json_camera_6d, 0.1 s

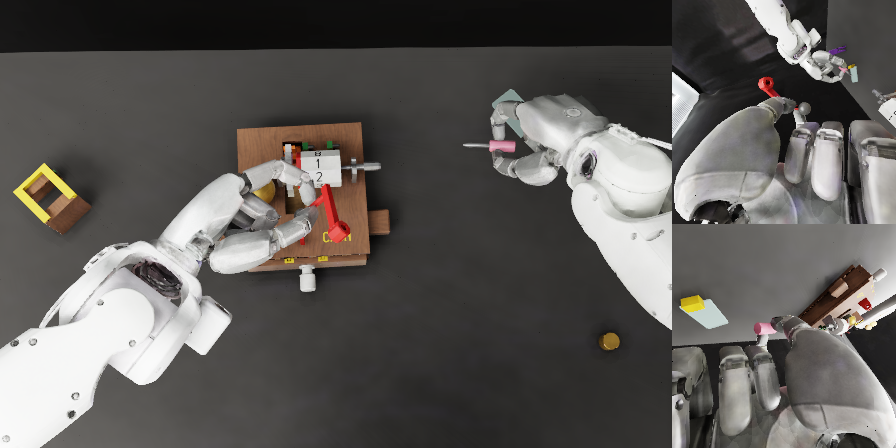R 210 -103 996, -37 16 92, -14 97 -22, 11, tips -45 -82 191, -42 -100 190, -23 -75 100, -5 -78 94, 15 -85 83. L -21 -21 772, 97 -5 22, -18 -75 64, 4, tips -36 90 189, -36 101 188, -17 77 102, 2 78 96, 21 80 84. Camera 1026, 0 -23 -97
{"right": {"position": [0.210, -0.103, 0.996], "rotation": [0.919, 0.206, 0.336, -0.135, 0.966, -0.222], "gripper": 0.011, "thumb": [-0.045, -0.082, 0.191], "index": [-0.042, -0.100, 0.190], "middle": [-0.023, -0.075, 0.100], "ring": [-0.005, -0.078, 0.094], "little": [0.015, -0.085, 0.083]}, "left": {"position": [-0.021, -0.021, 0.772], "rotation": [-0.133, 0.662, 0.737, -0.180, -0.748, 0.639], "gripper": 0.004, "thumb": [-0.036, 0.090, 0.189], "index": [-0.036, 0.101, 0.188], "middle": [-0.017, 0.077, 0.102], "ring": [0.002, 0.078, 0.096], "little": [0.021, 0.080, 0.084]}}

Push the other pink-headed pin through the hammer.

{"right": {"position": [0.210, -0.103, 0.996], "rotation": [0.919, 0.207, 0.337, -0.136, 0.965, -0.223], "gripper": 0.000, "thumb": [-0.045, -0.082, 0.191], "index": [-0.042, -0.100, 0.190], "middle": [-0.023, -0.075, 0.100], "ring": [-0.005, -0.078, 0.094], "little": [0.015, -0.085, 0.083]}, "left": {"position": [-0.022, -0.021, 0.777], "rotation": [-0.144, 0.658, 0.739, -0.186, -0.751, 0.633], "gripper": 0.000, "thumb": [-0.036, 0.090, 0.189], "index": [-0.036, 0.101, 0.189], "middle": [-0.017, 0.077, 0.102], "ring": [0.002, 0.078, 0.096], "little": [0.021, 0.080, 0.084]}}
